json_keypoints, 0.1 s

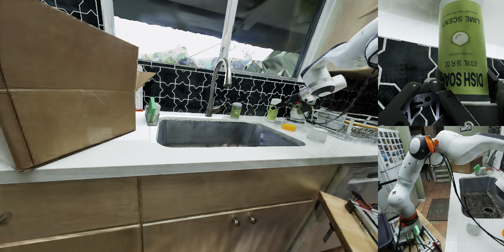R 697 402 356, 31 73 -61, -92 39 -1, 54. Camera -426 471 460, 81 49 -33, 54 -83 10
{"arm": {"points": [659.2, 314.6, 429.3, 731.0, 387.8, 356.7, 663.0, 416.7, 356.2]}}

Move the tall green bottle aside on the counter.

{"arm": {"points": [666.1, 315.8, 425.7, 720.2, 398.2, 355.2, 689.1, 411.7, 355.3]}}
